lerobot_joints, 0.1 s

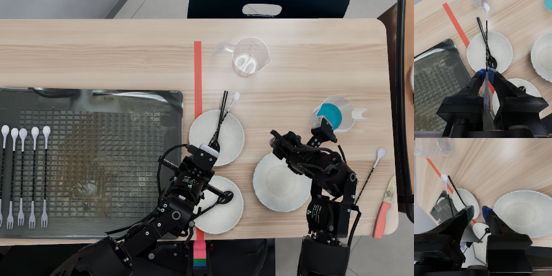R joints 18 17 4 73 44 -25 -72, 340 -183 104, 33 32 -89, -52 -72 -46, 16. L joints -21 -18 61 85 -27 25 42, 309 -9 92, 57 -28 -77, -49 -87 -4, 5. Camera 295 11 857, 7 -4 -100, 1 -100 4
{"right_j1.pos": 18.2, "right_j2.pos": 16.6, "right_j3.pos": 4.4, "right_j4.pos": 72.8, "right_j5.pos": 44.5, "right_j6.pos": -24.9, "right_j7.pos": -72.3, "right_grip.pos": 17, "left_j1.pos": -21.5, "left_j2.pos": -18.3, "left_j3.pos": 61.0, "left_j4.pos": 84.7, "left_j5.pos": -27.1, "left_j6.pos": 24.8, "left_j7.pos": 41.7, "left_grip.pos": 5}

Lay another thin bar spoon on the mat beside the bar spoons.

{"right_j1.pos": 12.7, "right_j2.pos": 23.3, "right_j3.pos": 7.2, "right_j4.pos": 73.5, "right_j5.pos": 44.4, "right_j6.pos": -19.1, "right_j7.pos": -71.5, "right_grip.pos": 18, "left_j1.pos": -11.9, "left_j2.pos": -31.4, "left_j3.pos": 55.3, "left_j4.pos": 93.0, "left_j5.pos": -32.5, "left_j6.pos": 23.8, "left_j7.pos": 31.8, "left_grip.pos": 0}
